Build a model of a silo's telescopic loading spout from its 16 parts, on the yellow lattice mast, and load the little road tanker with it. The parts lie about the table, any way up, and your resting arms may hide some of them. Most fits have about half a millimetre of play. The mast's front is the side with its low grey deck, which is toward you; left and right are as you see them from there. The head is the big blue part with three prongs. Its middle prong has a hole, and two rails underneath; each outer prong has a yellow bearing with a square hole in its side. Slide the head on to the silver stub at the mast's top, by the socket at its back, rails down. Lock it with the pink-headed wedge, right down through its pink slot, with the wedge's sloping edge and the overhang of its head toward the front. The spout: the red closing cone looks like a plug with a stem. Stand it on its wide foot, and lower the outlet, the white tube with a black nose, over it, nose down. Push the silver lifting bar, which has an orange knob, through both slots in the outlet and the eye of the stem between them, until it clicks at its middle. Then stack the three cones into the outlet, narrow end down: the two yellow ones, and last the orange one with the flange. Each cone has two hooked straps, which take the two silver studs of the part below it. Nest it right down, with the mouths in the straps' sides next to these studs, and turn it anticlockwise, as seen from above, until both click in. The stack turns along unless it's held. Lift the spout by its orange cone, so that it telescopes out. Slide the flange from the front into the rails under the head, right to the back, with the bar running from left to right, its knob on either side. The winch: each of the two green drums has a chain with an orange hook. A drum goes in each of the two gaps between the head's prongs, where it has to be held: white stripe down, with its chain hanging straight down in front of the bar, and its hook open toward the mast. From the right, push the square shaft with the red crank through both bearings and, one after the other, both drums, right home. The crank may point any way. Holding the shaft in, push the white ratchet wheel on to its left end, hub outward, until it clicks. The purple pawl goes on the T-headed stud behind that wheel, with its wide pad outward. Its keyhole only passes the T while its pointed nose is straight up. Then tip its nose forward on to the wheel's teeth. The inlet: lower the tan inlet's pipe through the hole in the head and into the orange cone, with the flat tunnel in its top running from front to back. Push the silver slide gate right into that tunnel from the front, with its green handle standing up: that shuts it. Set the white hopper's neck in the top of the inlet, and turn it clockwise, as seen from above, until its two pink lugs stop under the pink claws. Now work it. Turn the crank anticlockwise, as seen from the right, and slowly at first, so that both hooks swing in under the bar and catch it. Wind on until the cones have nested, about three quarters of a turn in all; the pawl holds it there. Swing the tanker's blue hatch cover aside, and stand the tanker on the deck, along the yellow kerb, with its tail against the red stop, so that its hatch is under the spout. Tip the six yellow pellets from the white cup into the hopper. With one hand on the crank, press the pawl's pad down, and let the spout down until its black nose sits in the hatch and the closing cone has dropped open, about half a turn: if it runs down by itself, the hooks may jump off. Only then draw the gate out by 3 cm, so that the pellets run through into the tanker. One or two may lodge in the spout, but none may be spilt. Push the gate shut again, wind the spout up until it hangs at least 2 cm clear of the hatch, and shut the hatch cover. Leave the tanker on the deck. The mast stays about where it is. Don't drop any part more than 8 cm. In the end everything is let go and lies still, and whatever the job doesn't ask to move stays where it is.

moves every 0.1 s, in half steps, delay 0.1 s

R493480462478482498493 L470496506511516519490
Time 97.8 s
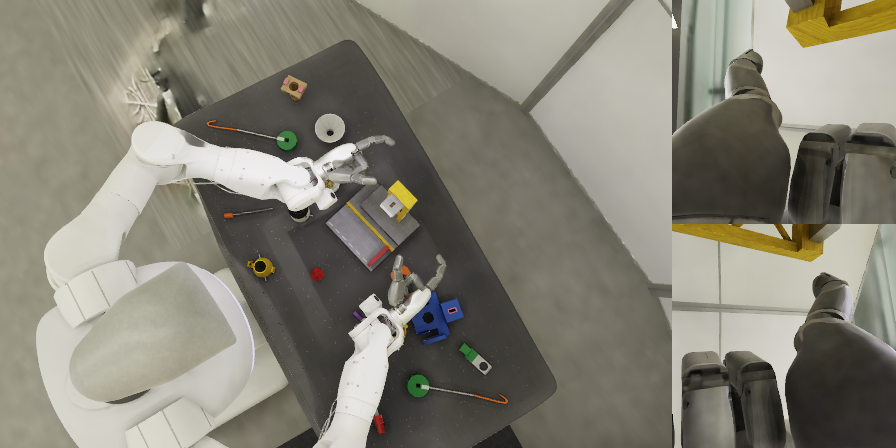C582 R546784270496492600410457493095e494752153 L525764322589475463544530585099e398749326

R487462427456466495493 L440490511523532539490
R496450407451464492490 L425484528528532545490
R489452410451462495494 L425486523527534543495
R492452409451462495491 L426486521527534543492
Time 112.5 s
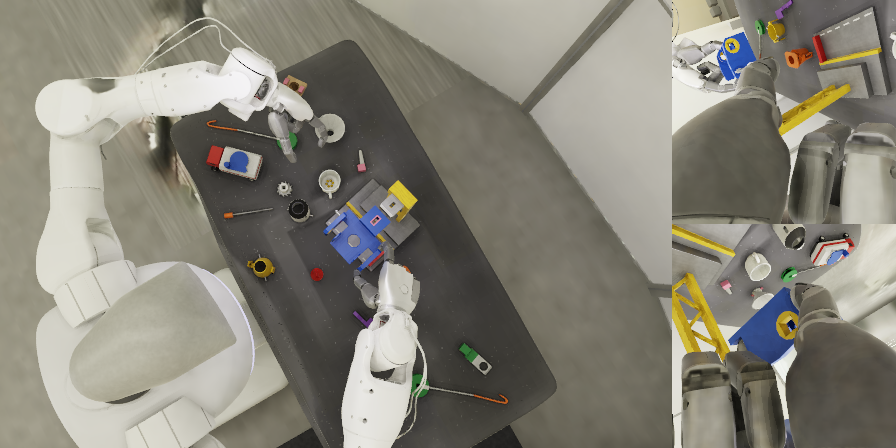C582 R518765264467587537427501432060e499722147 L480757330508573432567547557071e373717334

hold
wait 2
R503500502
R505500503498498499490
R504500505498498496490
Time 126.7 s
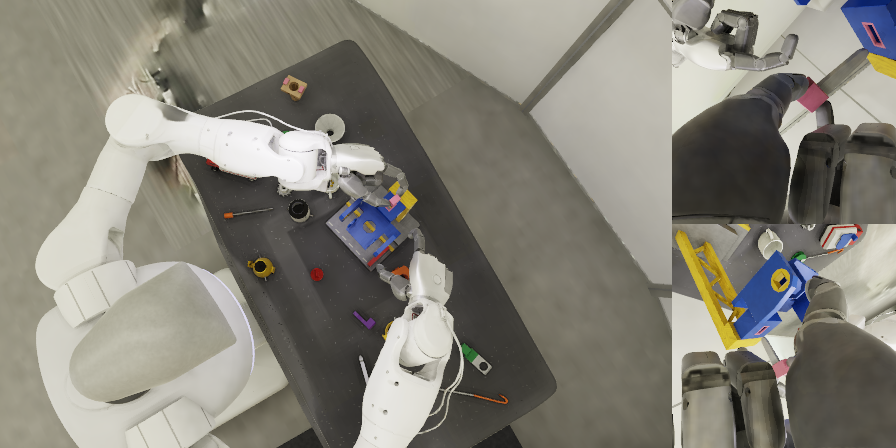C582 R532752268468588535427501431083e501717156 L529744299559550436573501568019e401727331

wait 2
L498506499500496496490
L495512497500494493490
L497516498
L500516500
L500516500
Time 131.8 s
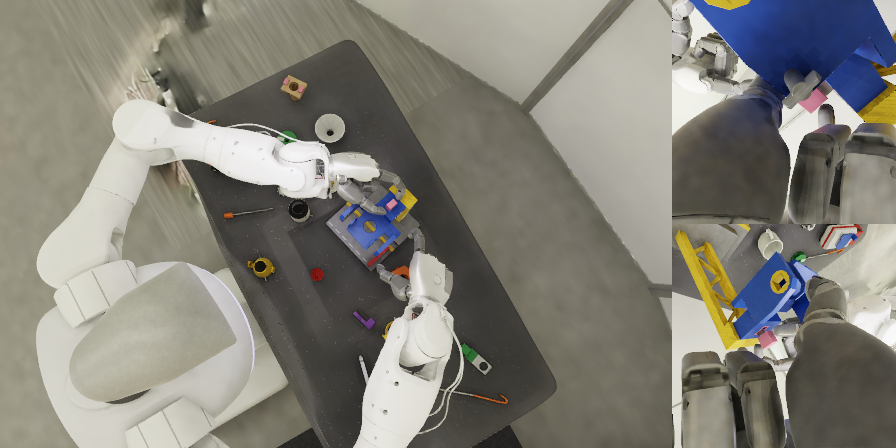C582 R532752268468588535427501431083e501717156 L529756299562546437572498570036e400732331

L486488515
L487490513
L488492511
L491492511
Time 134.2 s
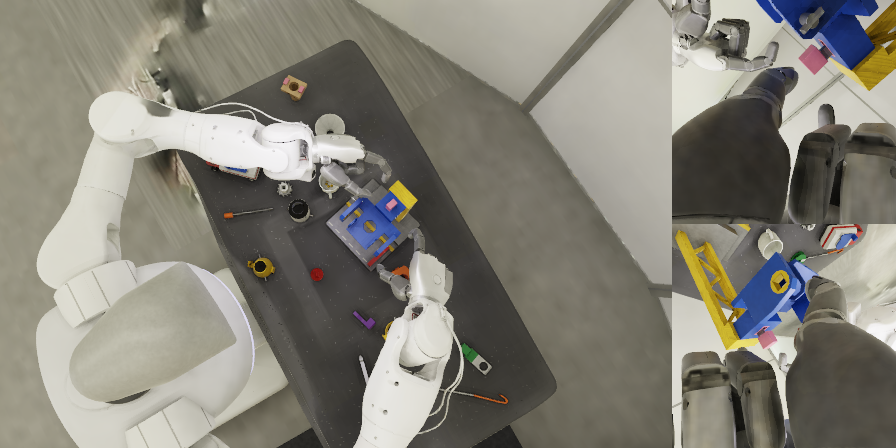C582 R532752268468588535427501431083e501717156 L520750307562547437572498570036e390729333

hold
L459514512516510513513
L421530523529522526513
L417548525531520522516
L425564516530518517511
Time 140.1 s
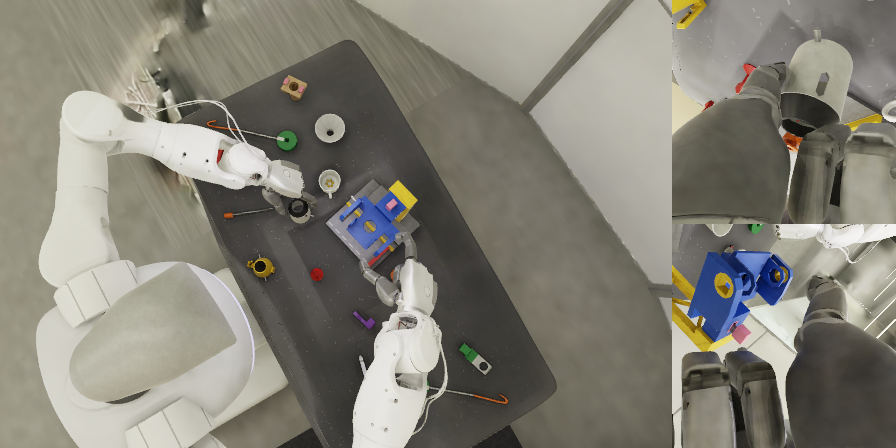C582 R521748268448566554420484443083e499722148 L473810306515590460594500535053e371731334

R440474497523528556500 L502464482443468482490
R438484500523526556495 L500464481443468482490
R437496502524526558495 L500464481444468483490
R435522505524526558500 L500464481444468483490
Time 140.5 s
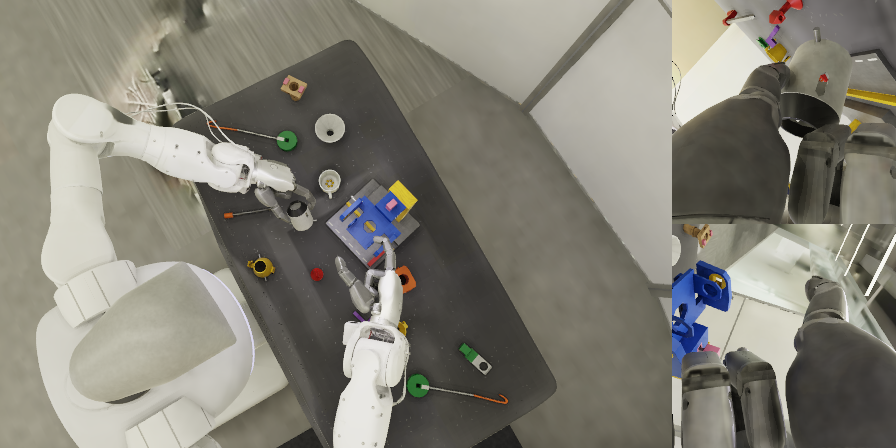C582 R508743268441529575421459454082e496728139 L473802302539562432583508555053e365733333

R434542510522524557500 L500462481443470482490
R437572512519520555500 L500464481443470482490
R441592514517518551500 L501464479442468484490
R450606515513516542500 L501464477442468484490
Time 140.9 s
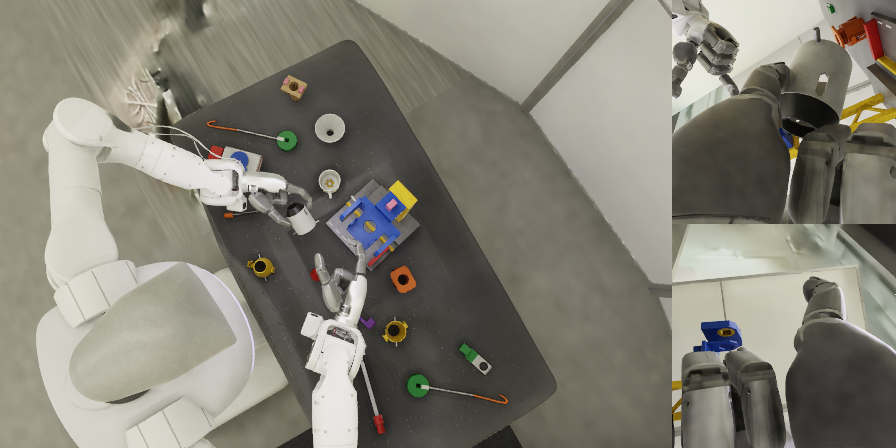C582 R494753271450492586436436457080e494738138 L473793298562524425570524567053e363736332

R456608517510512535500 L501464477443470482490
R461610515508510532500 L501464477443470482490
R466610516508508529500 L501464477443468482490
R480564509504504517500 L501464477443468482490e447612439
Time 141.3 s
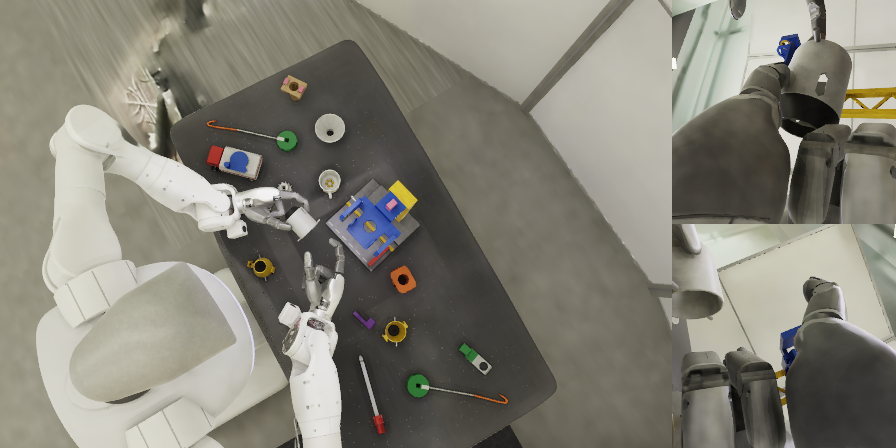C582 R486776274463474589450425457080e492752144 L474785294579484440560544567053e362744329

R492516502 L497468479437466483490e438628412
L493486488456478491490e458584437
L494502498484492499490
hold
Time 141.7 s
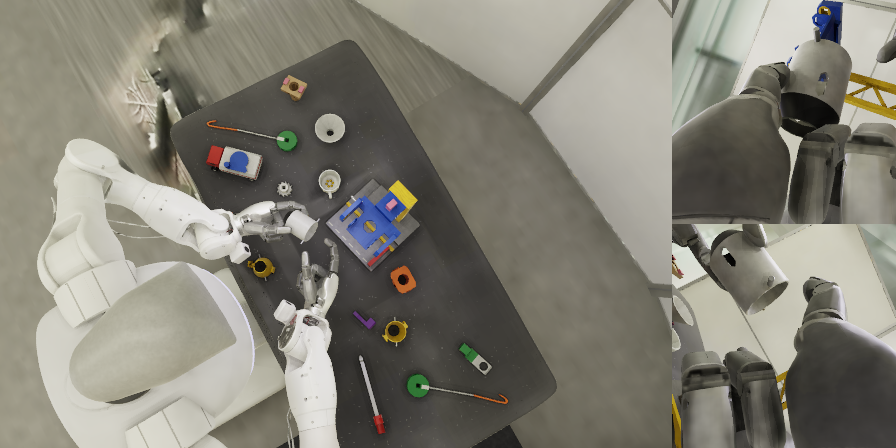C582 R484781275465472589454423457080e490756146 L474780290584461463554560560053e354762318

hold
hold
R496498509
R492496519
R490494520
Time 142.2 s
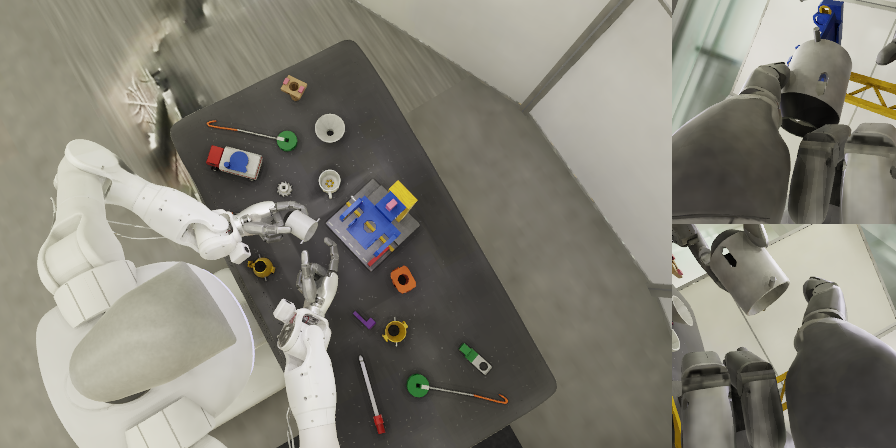C582 R484781276465472589453423457080e490757147 L474780290584461463554560560053e354762318

R491496518
R492496516
R495498511
R495498511
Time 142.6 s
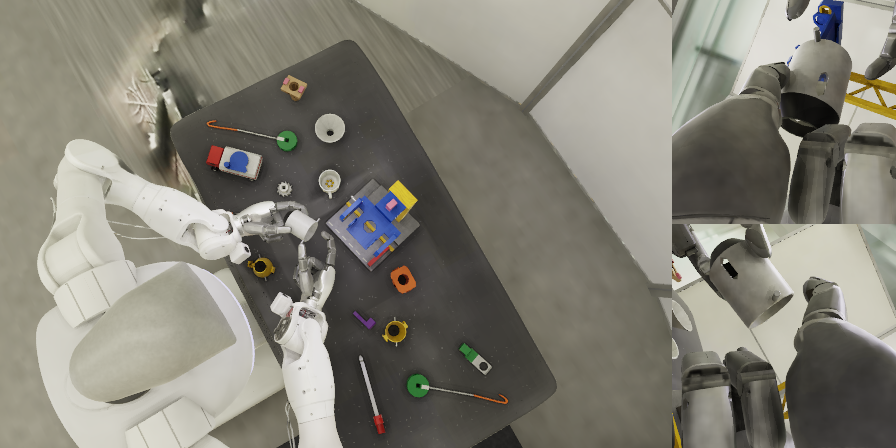C582 R482780279465471589453423457080e491758150 L474780290584461463554560560053e354762318

R495498511
R495496511
R495498511
R495498511
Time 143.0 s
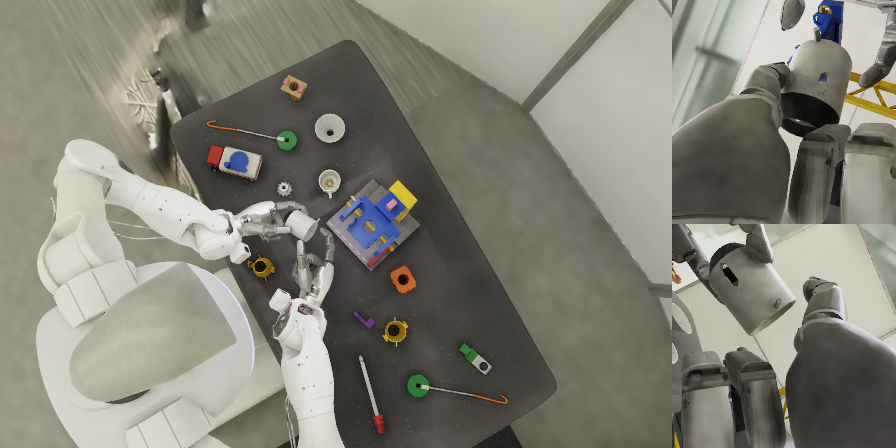C582 R481779281465471589453423457080e491759152 L474780290584461463554560560053e354762318

R495498508
R496498507
R497498508
R497498508
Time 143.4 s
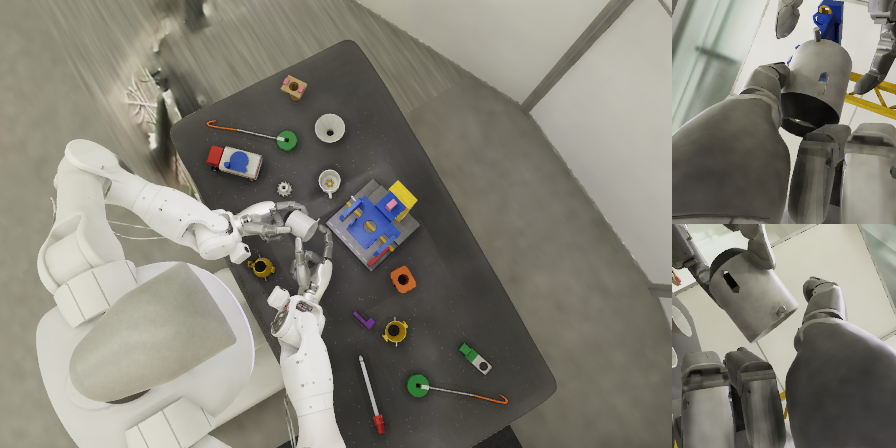C582 R480779283465471589453423457080e491759153 L474780290584461463554560560053e354762318

R496500507
R497500505
R497500505
R497498508
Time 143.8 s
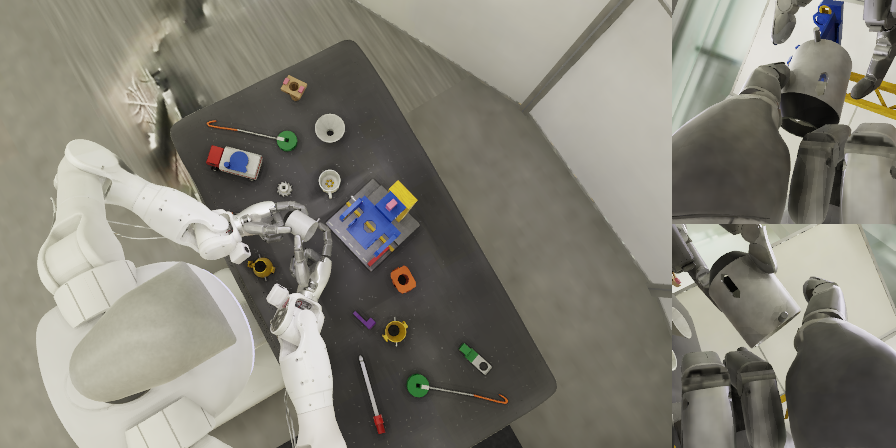C582 R480779284465471589453423457080e491760155 L474780290584461463554560560053e354762318

R497498508
R496498507
R496500507
R497500508
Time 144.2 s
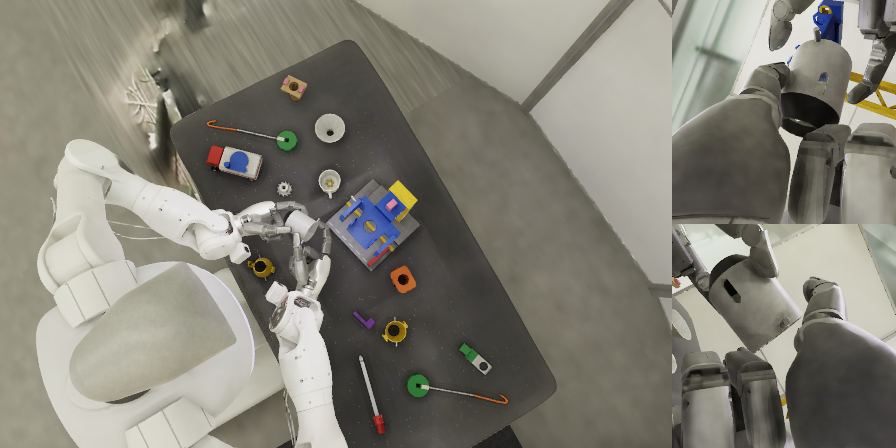C582 R479778286465471589453423457080e491760156 L474780290584461463554560560053e354762318

R498500503500500500460
R499500502500500500460
R500500500500500500460
R500500500500500500460
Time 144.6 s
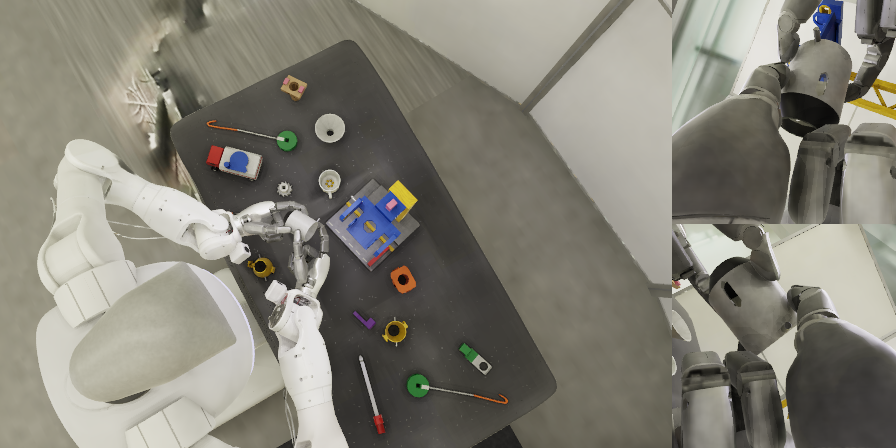C582 R479778286465471589453423457053e491760157 L474780291585461463553560560053e354762318

R500500500500500500460
R500500500500500500460
hold
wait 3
L500500500500500500528
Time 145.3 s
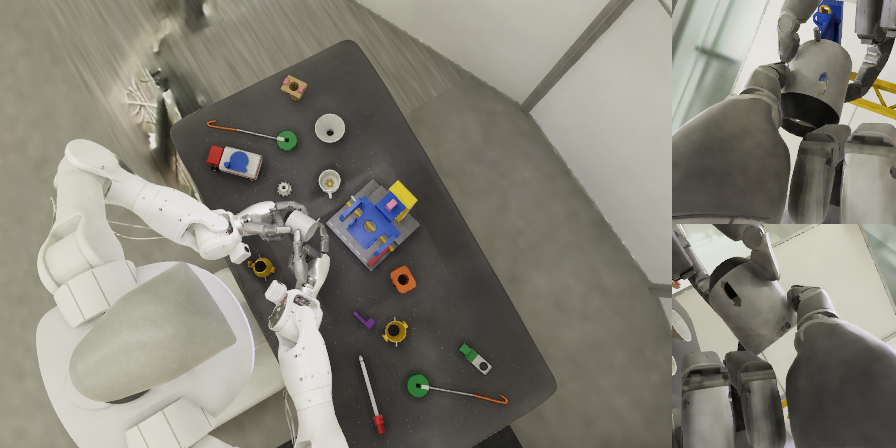C582 R479778286465471589453423457053e491760157 L474780291585461463553560560053e354762318

L500500500500500500528
L500500500500500500524
L500500500500500500505
hold
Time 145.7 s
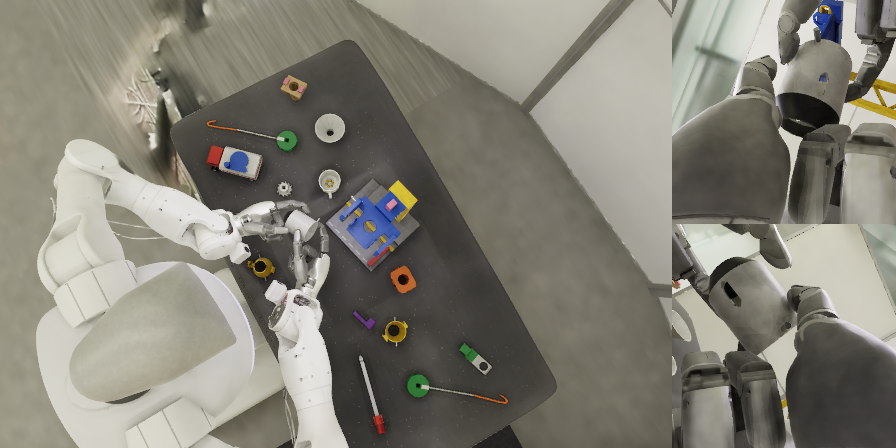C582 R479778286465471589453423457053e491760157 L474780291585461463553560560074e354762318

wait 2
L491504503
L481508507
L480510509
L483510508e475506484
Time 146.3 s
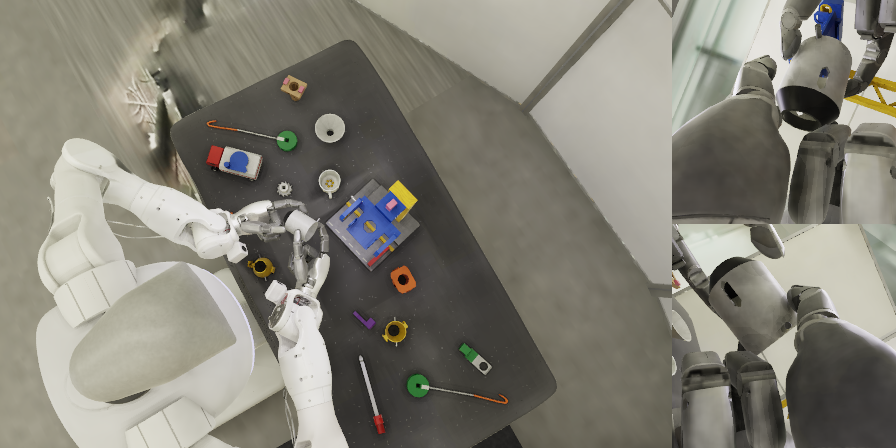C582 R479778286465471589453423457053e491760157 L472780291584461463554560560075e352761318

L484508506e473508480
L484510506
L490508505
L490506505
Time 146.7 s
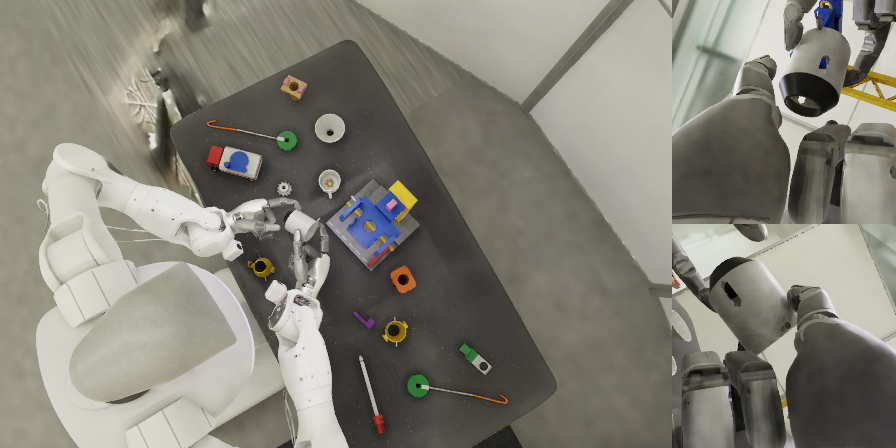C582 R479778286465471589453423457053e491760157 L469782293584461463554560560075e348761315

L490506505e480510480
L490506505e474514474
L491508503
L493504503
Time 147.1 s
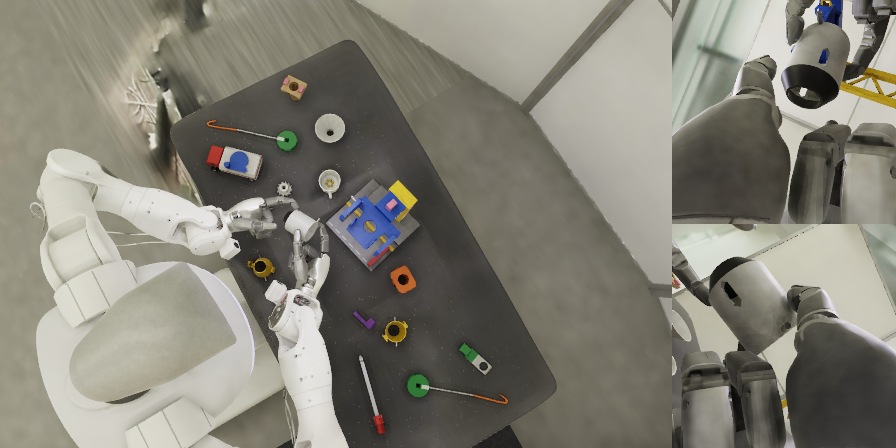C582 R479778286465471589453423457053e491760157 L467783294584461463554560560075e344762313

L493504503
L492504505e480512475
L492504505e476516468
L492508502
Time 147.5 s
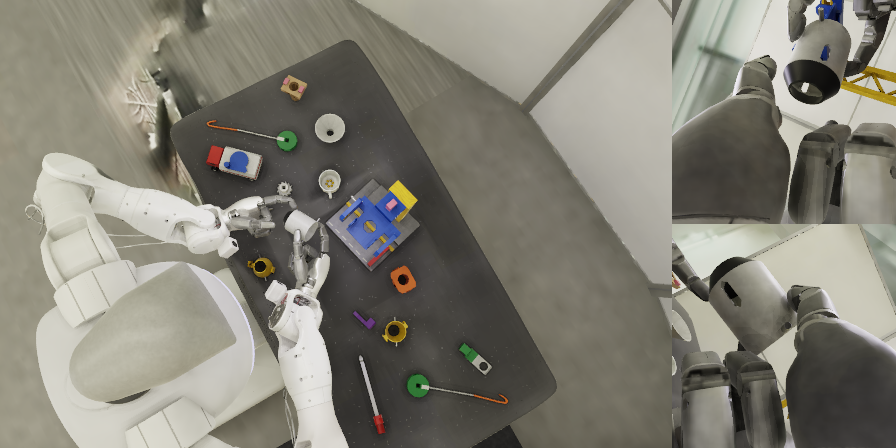C582 R479778286465471589453423457053e491760157 L465783294584461463554559560075e342763311

L493504503
L493504503
L493504503e482514469
L493504503e477518461
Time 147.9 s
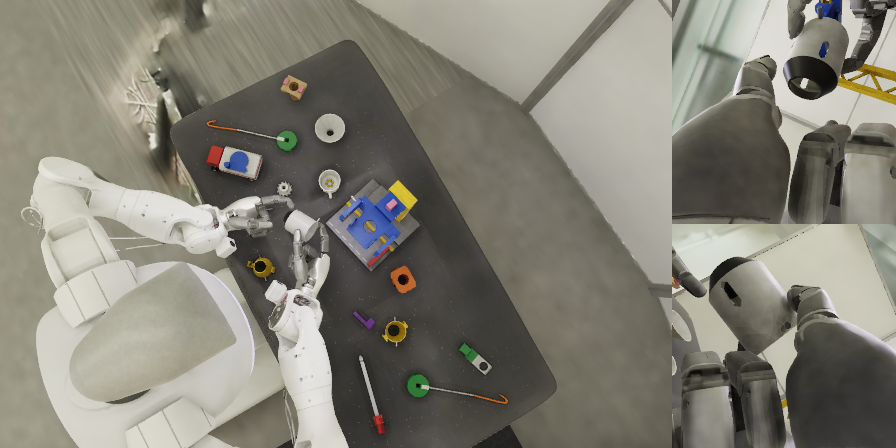C582 R479778286465471589453423457053e491760157 L464784295584461463554560560075e340763308

L493506503
L493504503
L495504504
Le491512477
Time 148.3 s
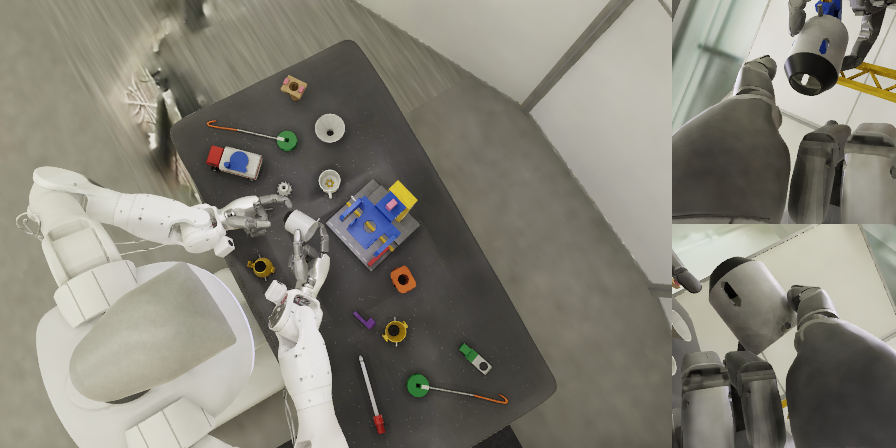C582 R479778286465471589453423457053e491760157 L463785295584461463554560560075e337765304

Le491512477
hold
hold
hold
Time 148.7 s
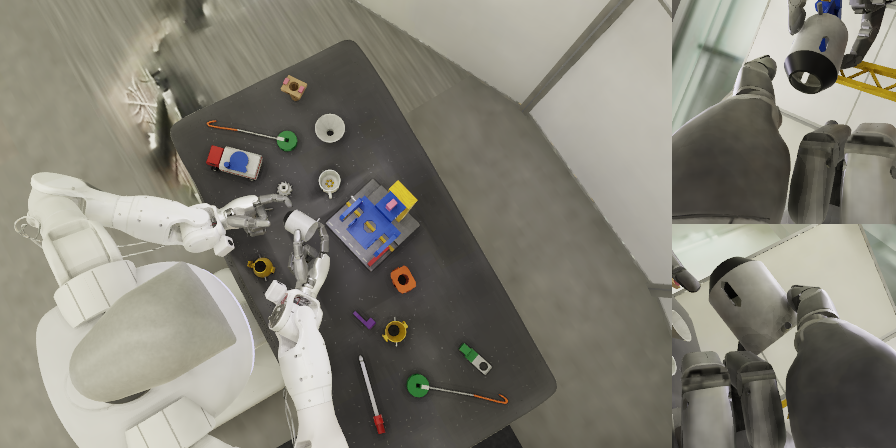C582 R479778286465471589453423457053e492759156 L462785295584461463554560560075e336765302

R504512483490494475490 L496504502526506507494
R507524467479486451490 L491510503551512517494
R516524460478484443490 L488510507559512519490
R515520462479484444490 L491510506556512520493e499442545
R513518461479486444490 L491512506558514521490e505438544
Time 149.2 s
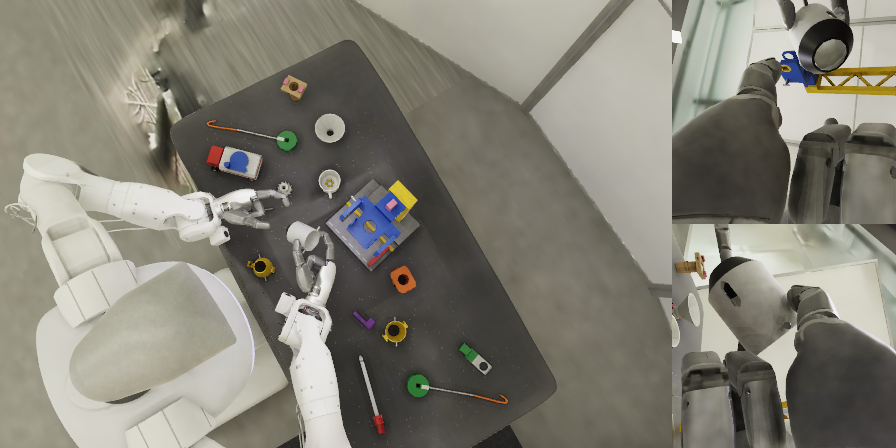C582 R480783280451498587433437460053e495750152 L461787296584486447553542574066e336756310

R513516461478486443490 L488512507559514519494
R513522461478484443490 L488510507559514519491
R513526461479484444490 L491510506558512521493
R513536461478484445490 L491510506559512519490
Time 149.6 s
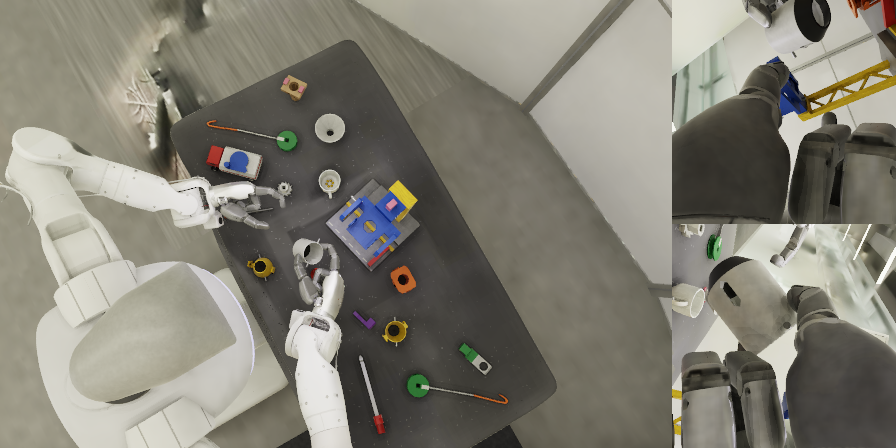C582 R482788271448534578416464460053e498738149 L459789297577524441557516581052e339742320

R513542461478484443490 L488510507557514518494
R512558463478484443490 L487510506554518516491
R512570463479484444490 L487512506552522515494
R507542478489492469490 L484514506549528513493
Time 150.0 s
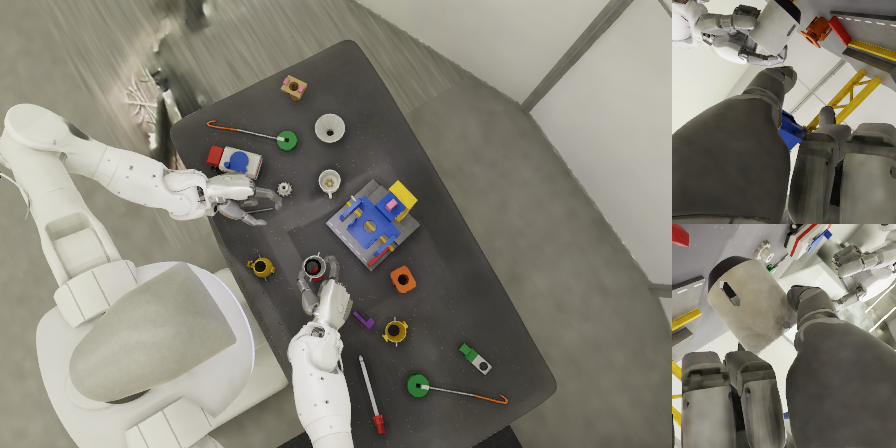C582 R485799263461566564412494452053e499731149 L456791298566556450566491575038e344728326

R503510495497498493490 L481514507544532509500
L477516506538538508500
L475518505533544507500
L473520504530552505500
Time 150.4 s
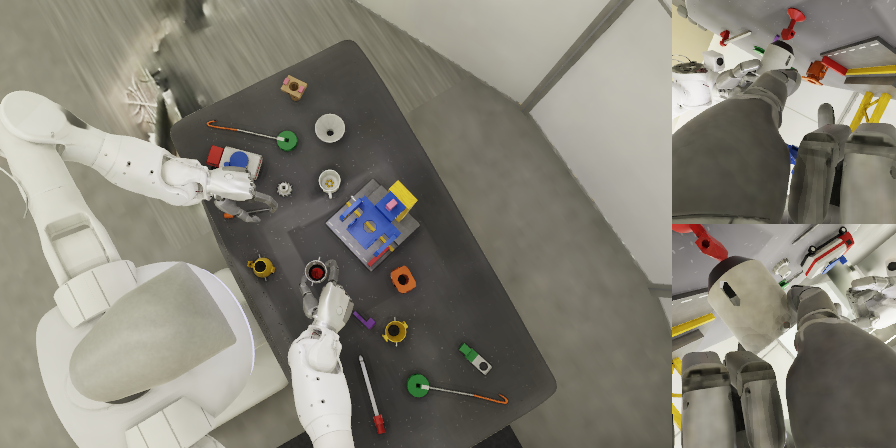C582 R486802261465571561413500450053e500730150 L452794299549575455583476550032e347719328

L471522505526556505500e489520495
L469522504524556504500
L472520506522556502500
L471520505521556504500
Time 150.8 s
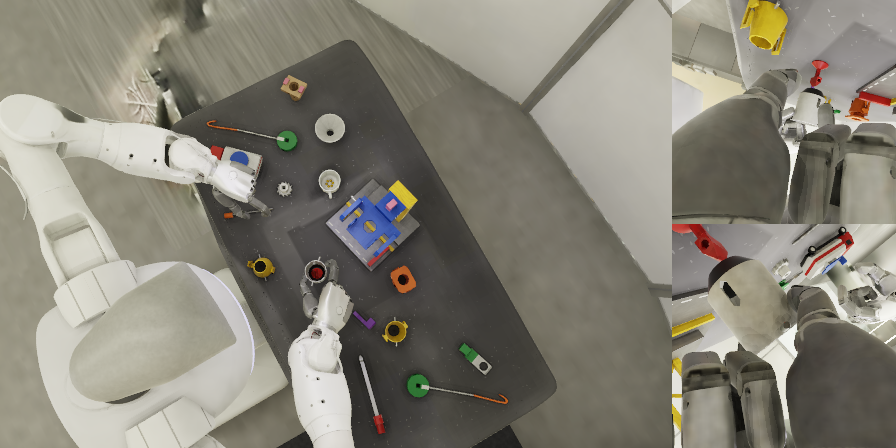C582 R486802261465571561413500450053e500730150 L445799300527585455596473506032e346722327

L472520503521556504500
L474520500528548501500
L488508504520528499500
L501496506506510499500e518474512
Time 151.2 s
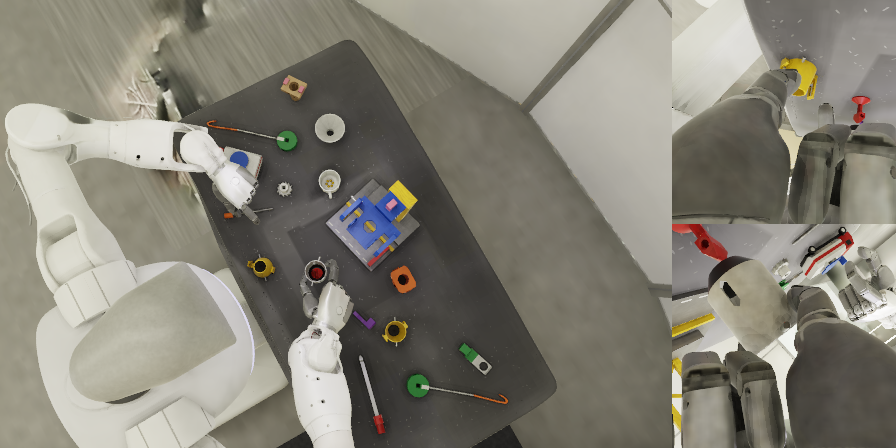C582 R486802261465571561413500450053e500730150 L439804300510593464592478468032e346730327

L505496503e513482509
L506492506e508488505
L506492506
hold
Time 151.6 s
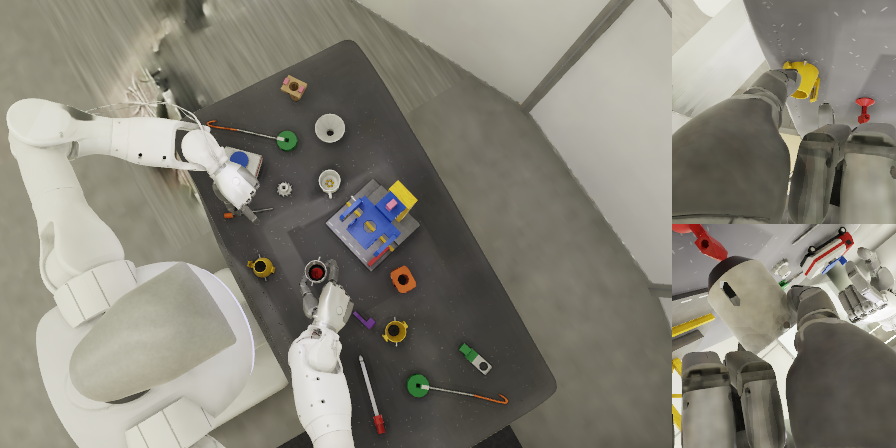C582 R486802261465571561413500450053e500730150 L439804300509593466591479465032e348728328

hold
hold
hold
R496510500500502500490 L492506497509510501500
R496510500 L494506498509510501500
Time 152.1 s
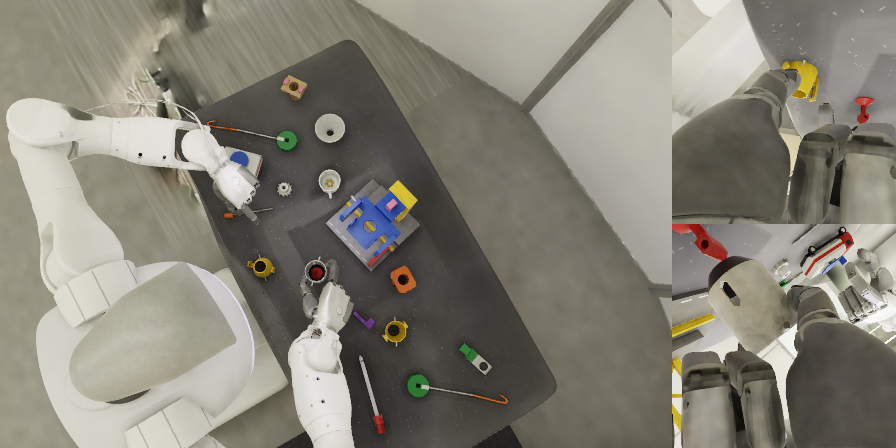C582 R486803261465571561413500450053e500730151 L439804300508594467591479464032e348727328

R498504499 L499500502499508502500
R499510497502504501490 L494506501508514503500e530468512
R499512497 L491504506504520505500e572418525
R498506499 L499496509502516501500e575418525
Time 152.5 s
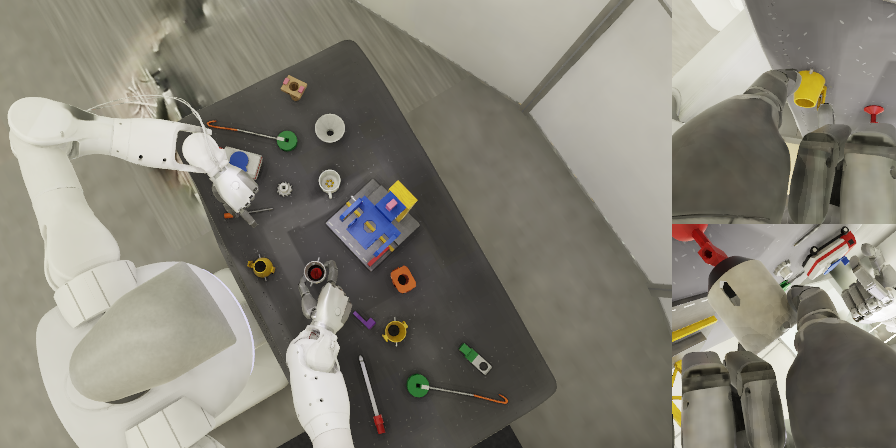C582 R485805261466571562412500452053e500731151 L438806299506595469589481459032e350726329

R502512501 L491500518508526505500e601388525
R502524501 L479504529517534506500e621368519
R497518501 L472502546523530508500e606372509
R497518501 L466502559528532509500e599374498
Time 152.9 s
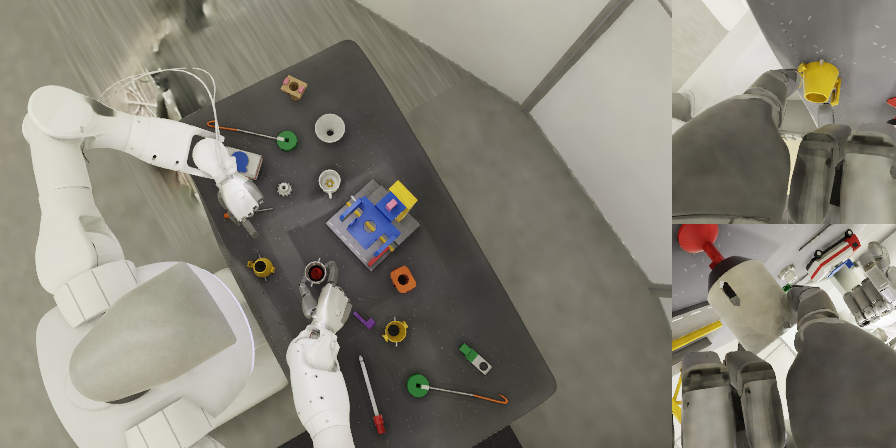C582 R485808261466571562412499452053e500733152 L438807294501594467583480447032e362719332

R500524500e496524500 L469502551529532507500e593396489
R500520500e496522495 L489500521517522504500
R498518499 L490506501509520504500
R500520500 L488508500509522504500
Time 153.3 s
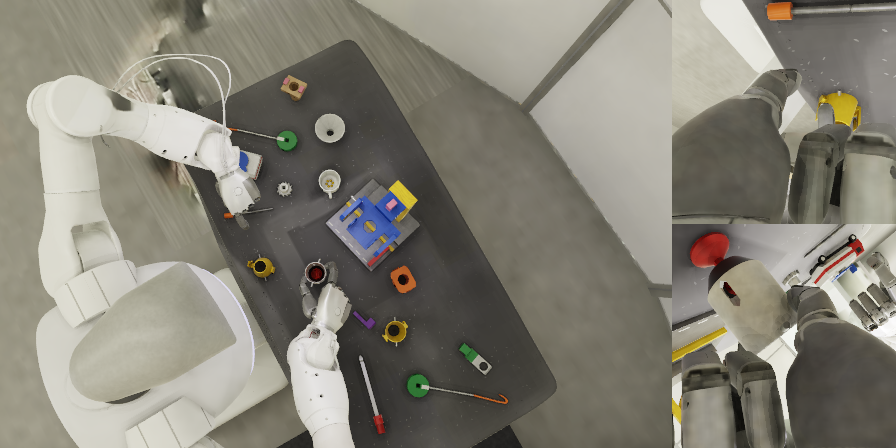C582 R485812261466571562412500452053e500737153 L434808301492598482571493430032e378702331

R500520500 L490508501509522504500e565466485
R497510501 L487508501509524504500e576460478
L487508501511526505500
Re495512490 L490508501509522504500
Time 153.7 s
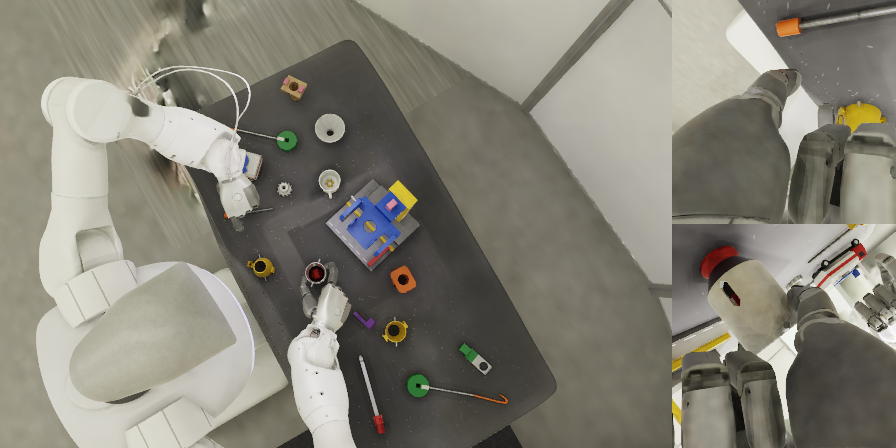C582 R485815261466571562412500452053e499738154 L431810301487599491559500419032e389697328

Re494512487 L491508499508520503500e553478477
L490506501509520504500e562474471
L490506501509520504500
L491506499506516502500
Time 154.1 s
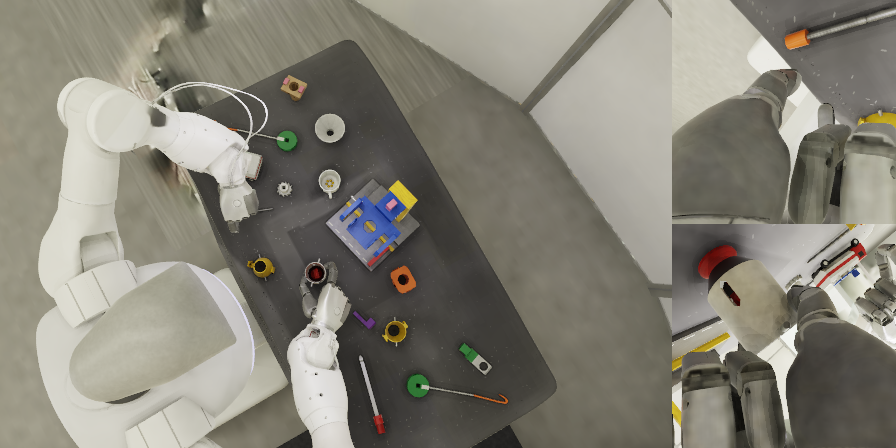C582 R485815261466571562412500452053e499740152 L429811301484599500546507411032e399693324

L493506500505514503500e539488477
L493504500505514503500e546484473
L494504501506512502500
L493504500506512502500
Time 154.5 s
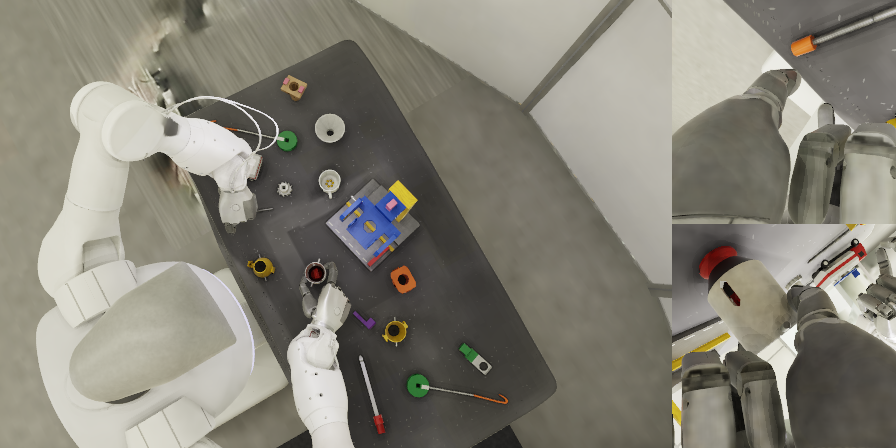C582 R485815261466571562412500452053e499740152 L427812301483598505536511407032e405691320

Re495508492 L493504500505512503500
Re495510490 L496504500503510502500e531492477
L496504500506510502500e535492475
L494504501506512502500
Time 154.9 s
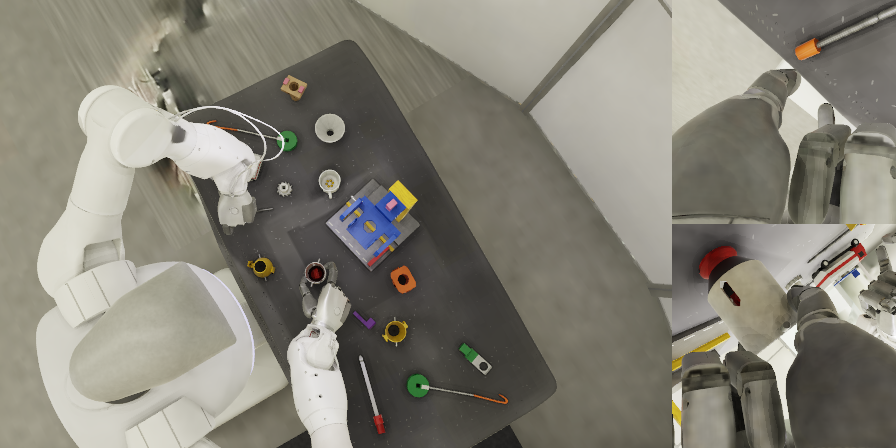C582 R485815261466571562412500452053e498741151 L426813301482598510529515405032e410690318

L494504501505512503500
L493504500505512503500
L493506500506512502500
L494506501504510500500e527496477
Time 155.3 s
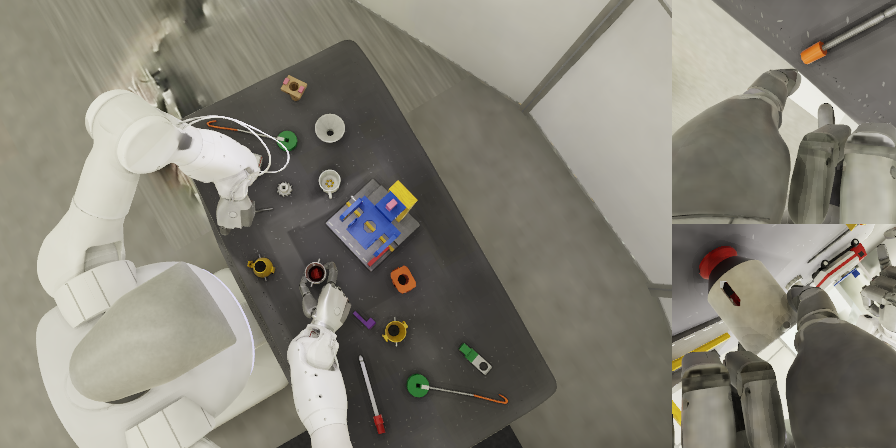C582 R485815261466571562412500452053e498741151 L425814301481597516520519404032e413690315

L497502501502506501500e523496479
hold
hold
hold
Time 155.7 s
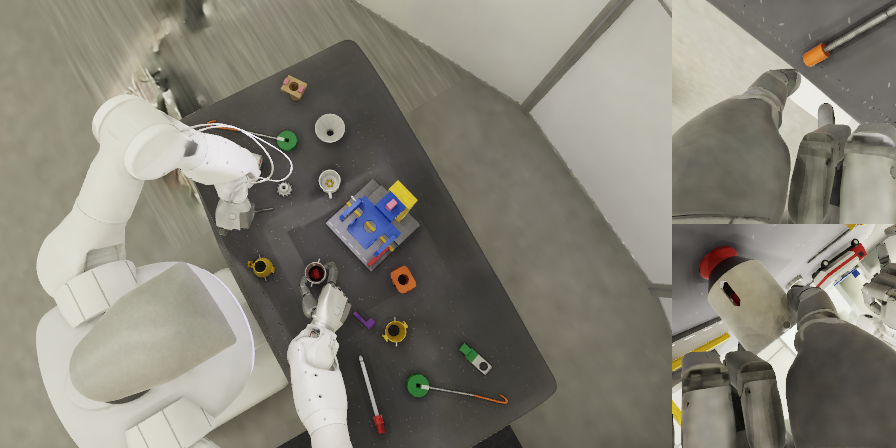C582 R485815261466571562412500452053e498741151 L424814301482597518516521404032e416689313

hold
R500504500
R500508500
R500508500
hold
R500504500
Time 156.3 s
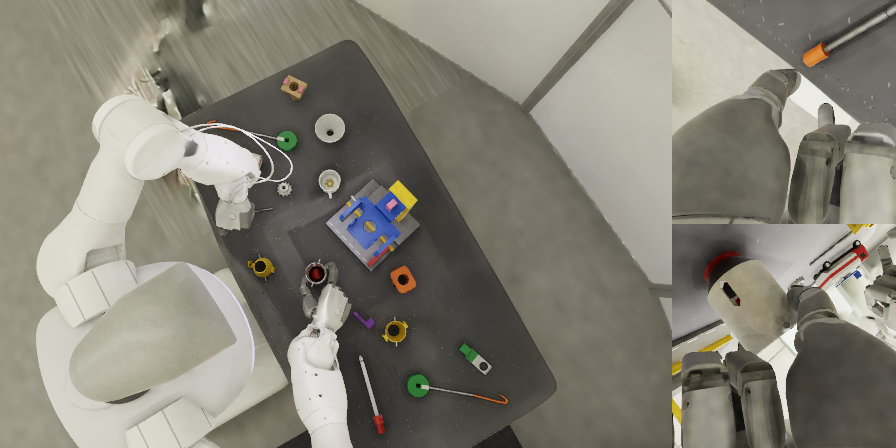C582 R485816261466571562412500452053e498742151 L424814301481597518516521404032e416689313

R500500500
hold
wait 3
L499510502
L498518503496500500500
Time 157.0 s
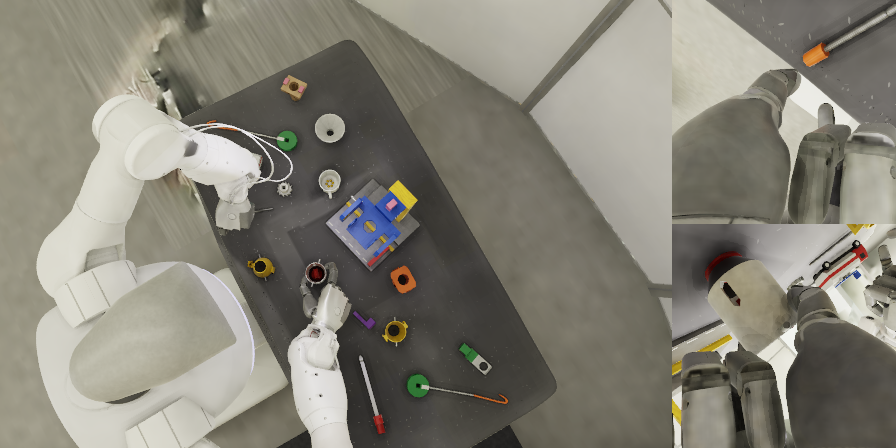C582 R485816261466571562412500452053e498742151 L424815301481597518516521403032e416690313

L495520504
L495516504496500500500
L498514503495500497500
L498514503
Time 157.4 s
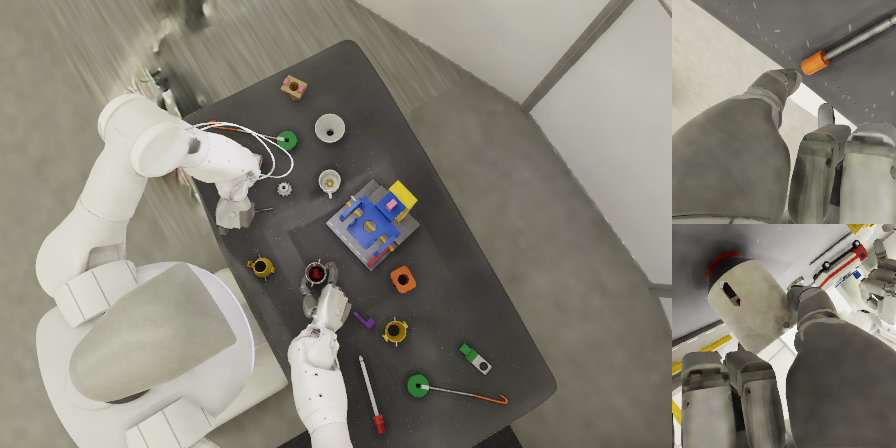C582 R485816261466571562412500452053e498742151 L424818302482597515516517403032e416693315

L497512501497500501500
L497510501
L499510502498500499500
L499510502497500498500
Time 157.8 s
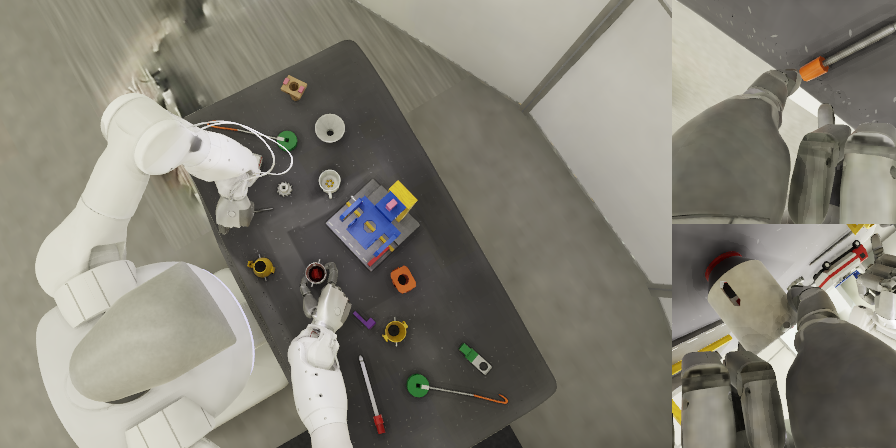C582 R485816261466571562412500452053e498742151 L423821303482598513516516403032e416696317

L499508502
L499508502
L499508502498500499500
L499508502
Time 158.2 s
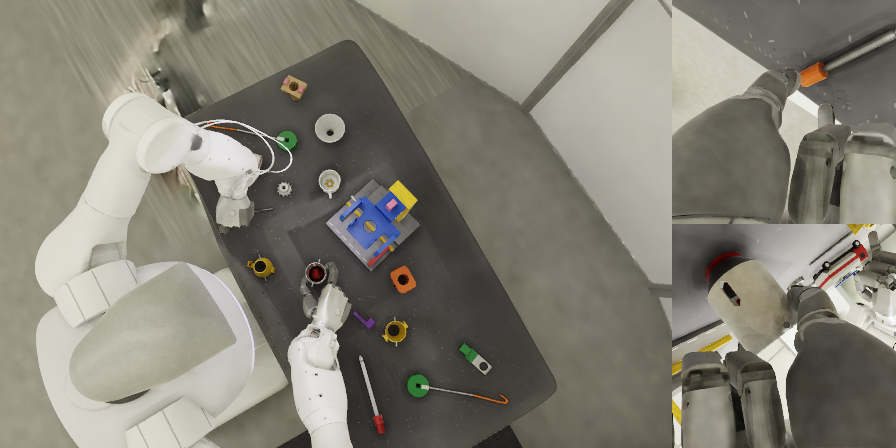C582 R485816261466571562412500452053e498742151 L423822303483598511516514402032e416698318

L499506502497500501500
L499506502
L497508501498500499500e490510512
L497508501e487510513
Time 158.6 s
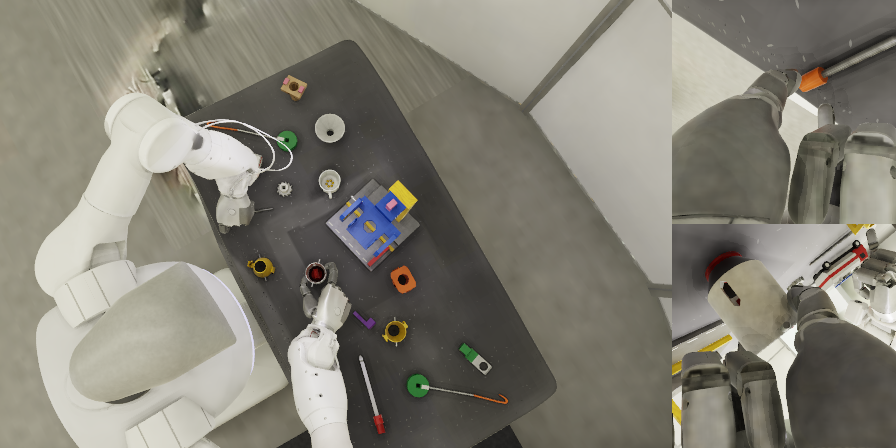C582 R485816261466571562412500452053e498742151 L423824303483598510516513402032e416699319

L498508503498500499500
L498508503
L499506502497500501500
hold
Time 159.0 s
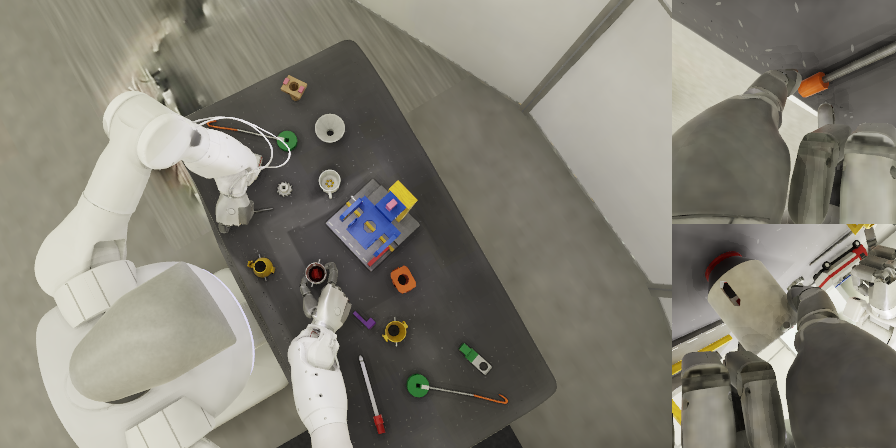C582 R485816261466571562412500452053e498742151 L422825304484598509516511402032e414701320

hold
hold
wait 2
L500504500
L497508501
